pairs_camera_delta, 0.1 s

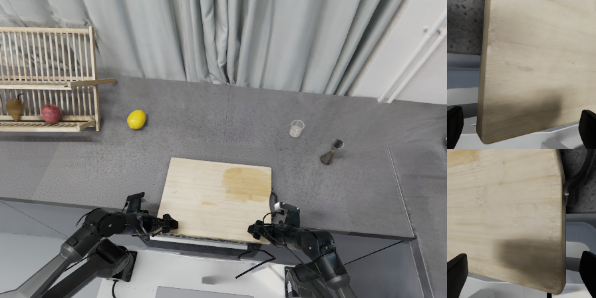R 128 265 839, -46 18 87, 85 37 37, 98. L -195 247 850, 50 29 81, 86 -23 -45, 96. Camera 883, 2 -53 -85

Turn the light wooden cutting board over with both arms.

R: position x=-7 y=-1 z=+14 rotation rx=+0.3 ry=-6.8 rz=+2.5 grip=+1 | L: position x=+10 y=-6 z=+10 rotation rx=+0.4 ry=+6.6 rz=-2.7 grip=+2
